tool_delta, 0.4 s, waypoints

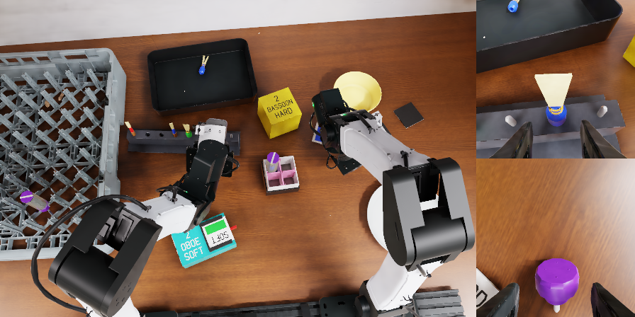R 252 878 349, 37 91 19, 46 0 -89, 49. L -65 852 374, 9 54 84, 99 1 -12, 33. Camera 915, -1 93 36, 100 1 0

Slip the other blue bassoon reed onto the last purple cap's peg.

R503502516499500500499 L502500513500502500499
